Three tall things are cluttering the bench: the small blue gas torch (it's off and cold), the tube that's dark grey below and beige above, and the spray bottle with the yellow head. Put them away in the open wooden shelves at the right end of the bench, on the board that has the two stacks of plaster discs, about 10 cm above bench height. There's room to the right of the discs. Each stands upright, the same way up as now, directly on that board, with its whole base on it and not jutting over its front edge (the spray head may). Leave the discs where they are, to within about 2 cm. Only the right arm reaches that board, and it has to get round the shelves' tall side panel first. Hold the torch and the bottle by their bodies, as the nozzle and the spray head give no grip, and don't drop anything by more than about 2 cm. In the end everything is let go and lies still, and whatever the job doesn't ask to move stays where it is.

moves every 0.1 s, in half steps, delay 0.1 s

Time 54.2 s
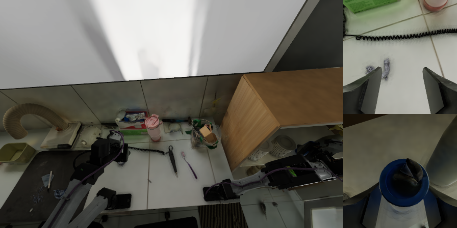C551 R693685330537526589592501462064 L431682327519565574597501475065

hold
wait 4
R493494485
R489490473
R478482445
R466472424
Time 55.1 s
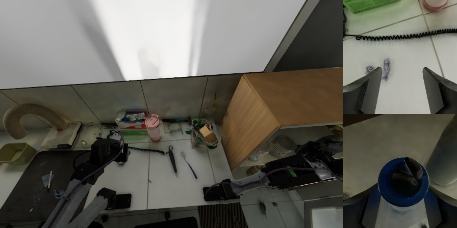C551 R693686329537527589592502461065 L431682327519565574597501475065

R456454401
R452438397501496492500
R451438412501492492500
R449446428501490494500
R457454449503488494500
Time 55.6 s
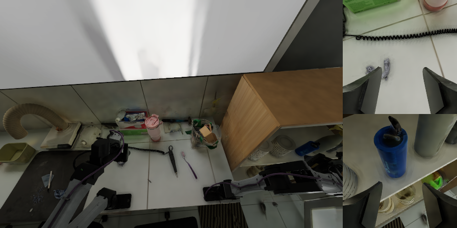C551 R688682308540529587590504457065 L431682327519565574597501475065

R466448460503488492500
R474446477503490488500
R479448488503490486500
R482454496503492488500
R486456497503492488500
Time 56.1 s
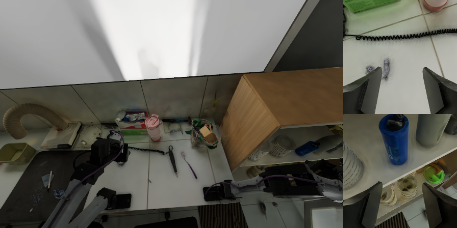C551 R685681305538529588591506459065 L431682327519565574597501475065

R490454497503494486500
R490454497503494486500
R492460495503496488500
R496470496503496490500
R498488498
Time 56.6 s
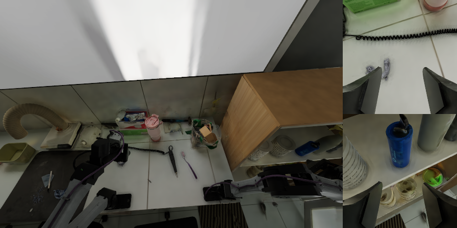C551 R684674304537526589592501461065 L431682327519565574597501475065

hold
R500508502
R500508500
R500508500
R500508500
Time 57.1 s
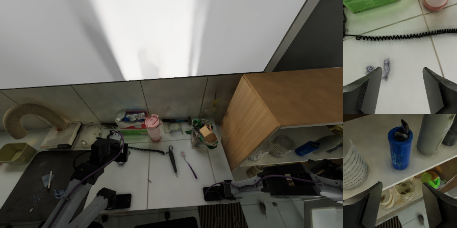C551 R684674304537525590593500462065 L431682327519565574597501475065

R500508500
R500508500
R500508500
R500508500
R500508500
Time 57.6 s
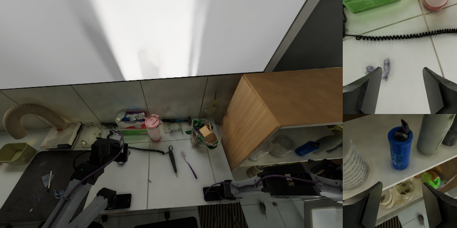C551 R684674304537525590593500462065 L431682327519565574597501475065

R500508500
R500508500
R500508500
R500508500
R500508500
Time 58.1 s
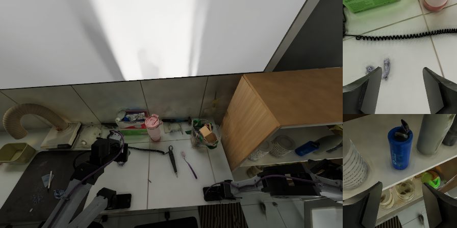C551 R684674304537525590593500462065 L431682327519565574597501475065

R500508500
R500506500
R500506500
R500506500
R500506500
done
